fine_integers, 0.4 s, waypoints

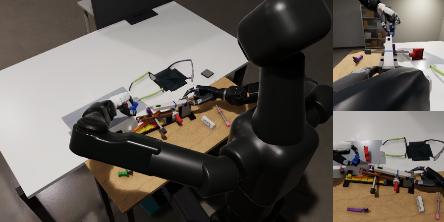R 453 -74 82, 10 99 1, 99 -10 -1, 36, tips -31 82 170, -32 138 178, -33 99 117, -52 101 114, -69 103 109. L 485 165 146, -12 -50 -86, 86 -49 16, 20, tips -7 90 172, -7 133 184, 6 98 122, 25 101 123, 44 103 122. Camera -267 552 1054, 55 -39 -74, -58 -81 0
45317,-7405,8194,-12818,-11423,-12833,3628,-3071,8154,17043,-3249,13835,17751,-3257,9861,11713,-5153,10063,11362,-6937,10289,10856,48490,16483,14621,23618,13099,-5082,1975,-724,9002,17239,-657,13317,18374,616,9813,12231,2546,10055,12331,4395,10289,12215

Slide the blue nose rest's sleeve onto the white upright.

44837,-8197,8275,-13532,-10943,-13594,0,-3071,8121,17049,-3248,13793,17743,-3254,9864,11707,-5153,10063,11362,-6937,10289,10856,48517,16496,14628,23608,13104,-5079,0,-726,8989,17243,-657,13316,18374,616,9813,12231,2546,10054,12331,4395,10289,12215
